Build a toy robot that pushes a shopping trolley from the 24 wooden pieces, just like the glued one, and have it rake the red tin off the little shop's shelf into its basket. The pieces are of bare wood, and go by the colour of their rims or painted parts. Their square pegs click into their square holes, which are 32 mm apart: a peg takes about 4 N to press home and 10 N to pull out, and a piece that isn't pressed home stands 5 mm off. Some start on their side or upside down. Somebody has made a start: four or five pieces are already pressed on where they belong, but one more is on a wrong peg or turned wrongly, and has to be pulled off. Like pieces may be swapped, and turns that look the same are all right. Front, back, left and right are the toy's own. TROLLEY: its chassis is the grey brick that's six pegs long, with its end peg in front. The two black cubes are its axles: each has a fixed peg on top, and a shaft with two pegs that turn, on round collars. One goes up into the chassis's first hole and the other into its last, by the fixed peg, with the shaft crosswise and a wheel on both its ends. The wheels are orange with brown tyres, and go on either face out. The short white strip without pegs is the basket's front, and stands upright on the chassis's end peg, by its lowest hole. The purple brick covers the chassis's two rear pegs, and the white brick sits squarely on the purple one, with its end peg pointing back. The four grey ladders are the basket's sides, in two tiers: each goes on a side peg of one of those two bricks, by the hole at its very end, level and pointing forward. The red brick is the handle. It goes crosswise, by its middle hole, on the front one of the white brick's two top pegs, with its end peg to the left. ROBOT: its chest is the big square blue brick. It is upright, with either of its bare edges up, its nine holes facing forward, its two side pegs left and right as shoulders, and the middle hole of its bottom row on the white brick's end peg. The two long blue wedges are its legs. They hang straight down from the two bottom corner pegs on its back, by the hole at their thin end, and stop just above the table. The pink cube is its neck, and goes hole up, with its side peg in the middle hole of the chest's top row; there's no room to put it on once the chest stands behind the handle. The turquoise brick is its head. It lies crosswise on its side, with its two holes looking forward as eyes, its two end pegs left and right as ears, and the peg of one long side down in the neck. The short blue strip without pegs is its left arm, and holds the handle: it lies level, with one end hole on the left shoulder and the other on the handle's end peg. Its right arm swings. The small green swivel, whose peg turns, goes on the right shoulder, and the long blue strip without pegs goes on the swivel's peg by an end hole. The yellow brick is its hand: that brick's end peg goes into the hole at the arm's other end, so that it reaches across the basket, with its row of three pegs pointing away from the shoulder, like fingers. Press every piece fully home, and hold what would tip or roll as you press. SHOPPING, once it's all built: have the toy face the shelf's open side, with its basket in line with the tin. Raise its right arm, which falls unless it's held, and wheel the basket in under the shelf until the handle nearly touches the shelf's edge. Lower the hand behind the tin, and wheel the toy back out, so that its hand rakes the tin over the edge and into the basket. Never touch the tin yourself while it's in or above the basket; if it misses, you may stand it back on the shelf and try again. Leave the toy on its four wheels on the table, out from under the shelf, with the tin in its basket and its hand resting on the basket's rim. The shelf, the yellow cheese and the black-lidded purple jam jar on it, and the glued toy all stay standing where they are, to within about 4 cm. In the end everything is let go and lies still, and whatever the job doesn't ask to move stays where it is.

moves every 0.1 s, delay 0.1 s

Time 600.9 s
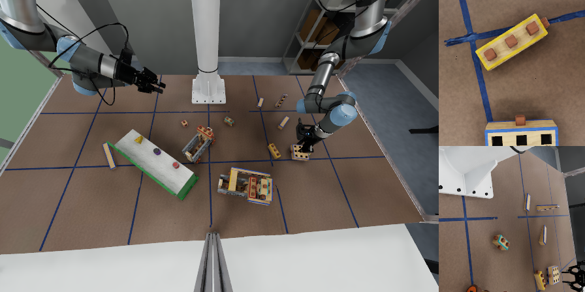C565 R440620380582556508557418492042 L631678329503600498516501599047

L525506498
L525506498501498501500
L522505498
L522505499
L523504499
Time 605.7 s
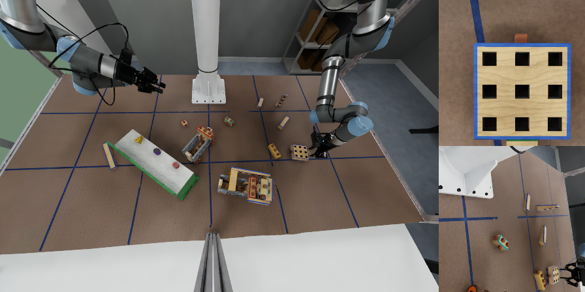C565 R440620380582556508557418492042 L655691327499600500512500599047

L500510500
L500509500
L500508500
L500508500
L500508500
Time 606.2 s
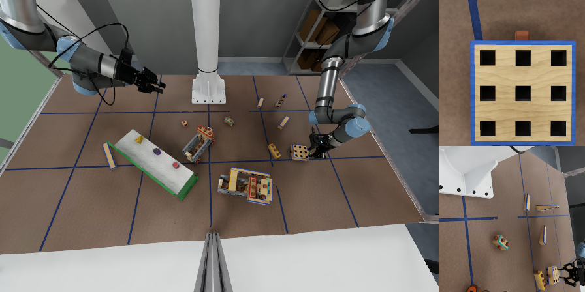C565 R440620380582556508557418492042 L655693327499600500512500599047

L500507500
L500507500
L500506500
L500506500
L500505500
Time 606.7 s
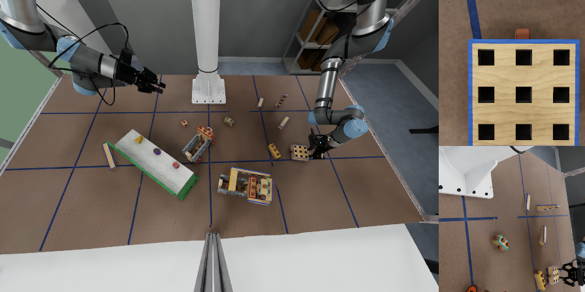C565 R440620380582556508557418492042 L655695327499600500512500599047

L500505500
L500505500
L500505500
L500505500
L500505500
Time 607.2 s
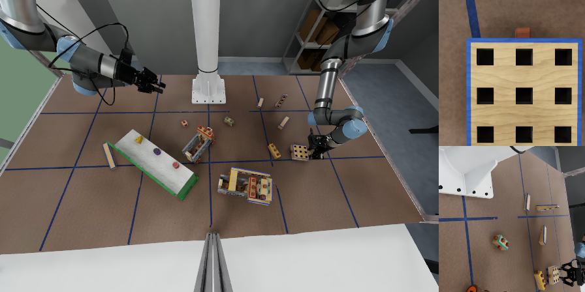C565 R440620380582556508557418492042 L655696327499600500512500599047

L500505500
L500505500
L500505500
L500504500
L500503500
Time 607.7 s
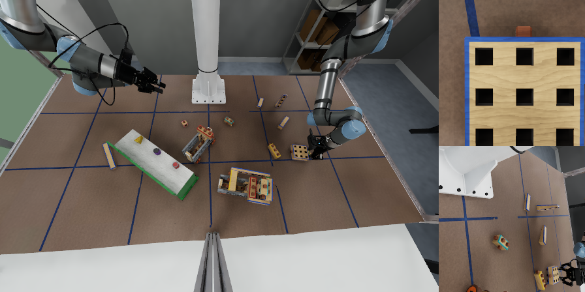C565 R440620380582556508557418492042 L655697327499600500512500599047

L500502500500500499460
L500501500500500499460
L500501500500500499460
hold
L500500500500500500468
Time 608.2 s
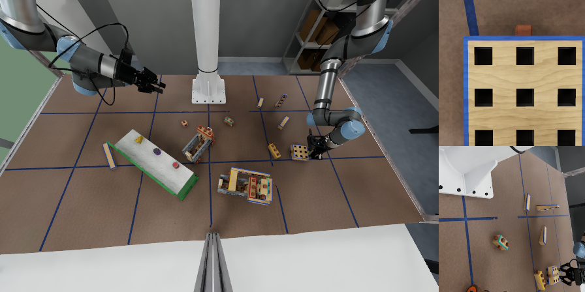C565 R440620380582556508557418492042 L655698327500600500512500599031

L500500500500500500468
L500500500500500500468
hold
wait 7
R505501497500500500516 L500497500
R510502495500501500516 L500493500
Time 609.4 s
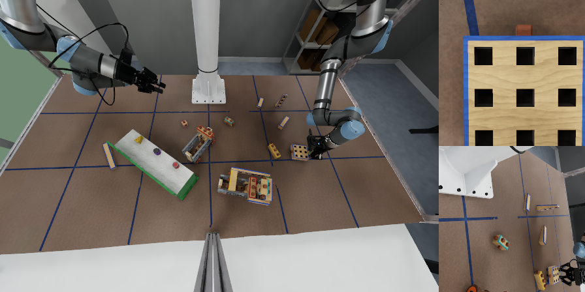C565 R440620380582556508557418492042 L655698327500600500512500599031

R516503493499501500516 L500490500
R519504491499501500516 L500487500
R521505491499501500510 L501486500
R519504492 L501488500
R519505491 L498487501500500501490
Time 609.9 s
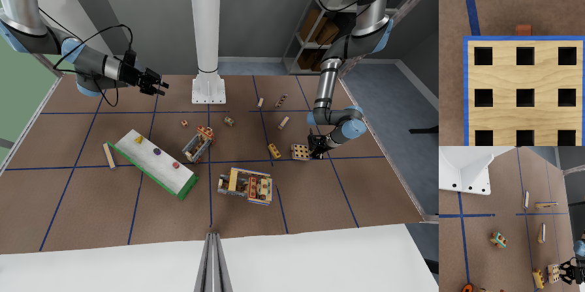C565 R445621378583556507556418492058 L655695326501600500512500599031

R520505491499502500500 L496486501499501502490
R521505490 L494484502499501503490
R522505490 L493483502499501504490
R522505490499502500500 L493482502499501504490
R522505490 L492482502499501504490
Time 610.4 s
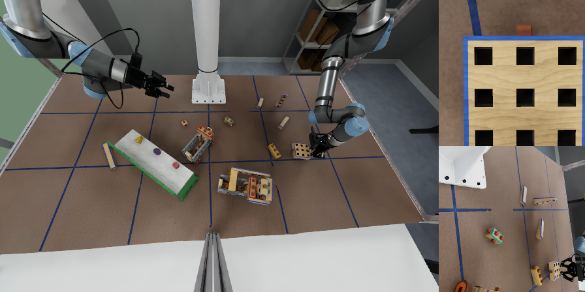C565 R451622375583556505556418492058 L654691327499600499512501599031

R523505490498502500500 L492482502499501504490
R521505491 L492483502499500504490
R521505490498502501500 L489484503499500504490
R522505490 L486485504499501505490
R522505490499502501500 L483486505499501505490
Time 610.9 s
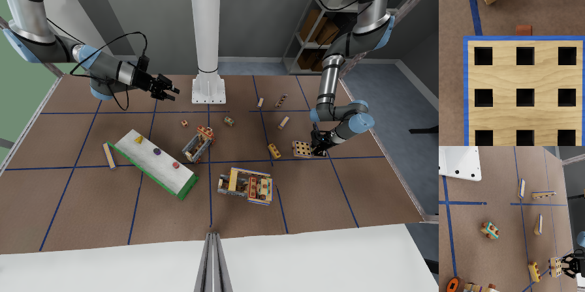C565 R458623372583556503556418492058 L651687327495600498513503599031

R523505490499502500500 L480486505499501506490
R523505490498503500500 L479487505499501506490
R523505490498503500500 L478487505499501506490
R523505490498503500500 L478487505499501506490
R521504491 L479487505499501505490
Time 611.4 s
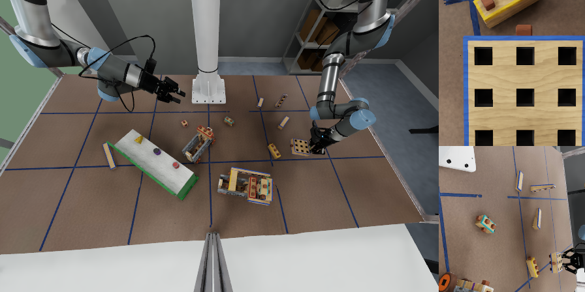C565 R465624369583556500556418492058 L645683329490599497514505599031

R521504491 L478489505499501505490
R521505490498502500500 L477490506499501505490
R522505490 L477490506499502505490
R522505490498503500500 L476491506499502505490
R523505490498503500500 L476491506500502505490
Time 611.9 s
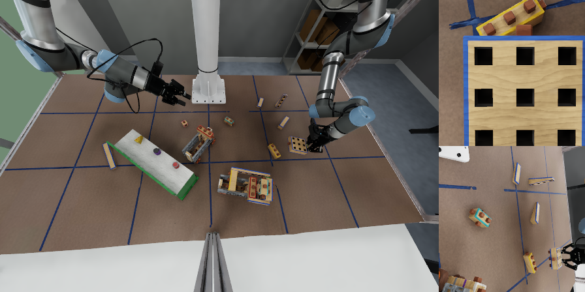C565 R471625366583556497556417492058 L639680330485599496515506599031

R523505490498503500500 L475491506500502506490
R523505490498503500500 L475491506500501506490
R522505490 L477491506500501505490
R522505490498502500500 L477492506500501505490
R522505490498502500500 L477492506500501505490
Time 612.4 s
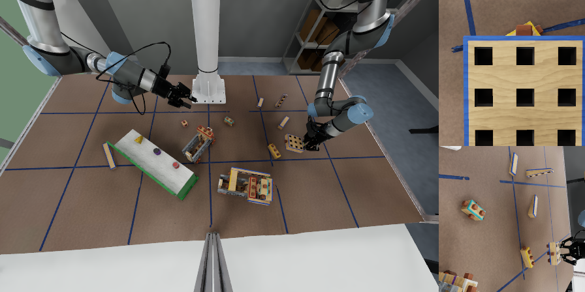C565 R478627363583556493556417492058 L632678331480598496516507599031

R522505490498503501500 L476492506500502505490
R522505490498503501500 L475492507500502505490
R522505490498503501500 L475492507500502505490
R523505490498503500500 L475492507500501505490
R523505490498502500500 L475493507500501505490
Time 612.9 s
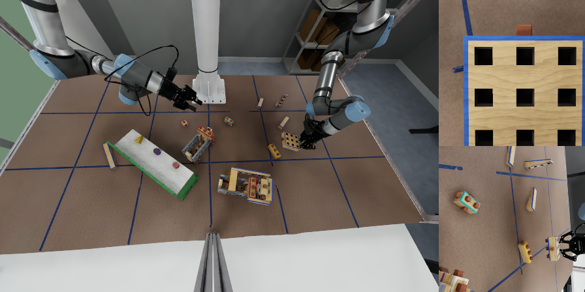C565 R484628360582556490556417493058 L625676333476597496517508598031

R522505491 L476493506500501505490
R522504491498502500500 L476493506500501505490
R522504491 L476493506500502505490
R522505490498503500500 L476493506500502505490
R522505490498503500500 L475493506500502505490
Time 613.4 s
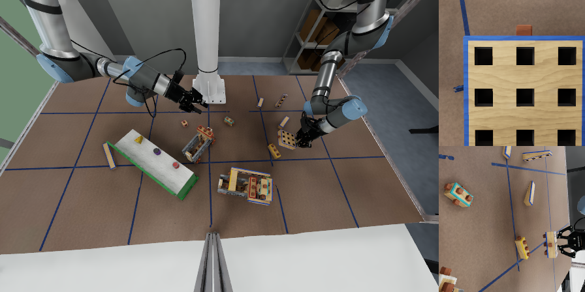C565 R491629357582556487556417493058 L618674335472596496517509598031

R522505490498503500500 L474493506500502505490
R523505490498503500500 L474493506501502504490
R523505490498503500500 L474492506501502504490
R522505490 L476493506501502504490
R522505490 L476493506501502504490
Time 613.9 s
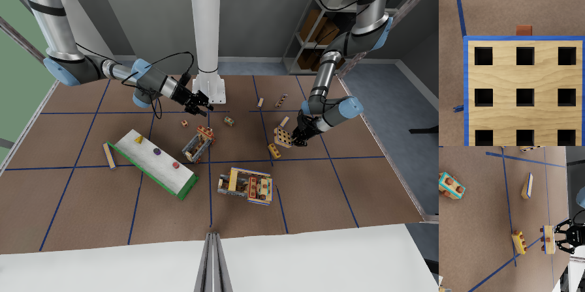C565 R497631354582555483555417493058 L611672336468595497518510598032

R522504490499502500500 L476493506500502505490
R522504490499502501500 L475493506500501505490
R522504490498502501500 L474493506500501505490
R522505490 L474493506501501504490
R523505490498502500500 L474492507501502504490
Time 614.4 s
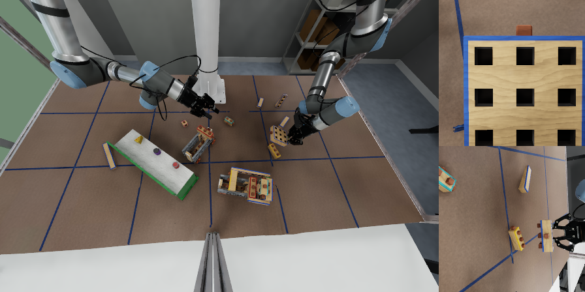C565 R504632351581556481555417493058 L604671338464593497519510598032

R523505490 L474492507501502504490
R522505491499503500500 L476493506501502504490
R522504491 L476493506501502504490
R521504491499502500500 L476493506501502504490
R521504491499502500500 L475493506501502504490
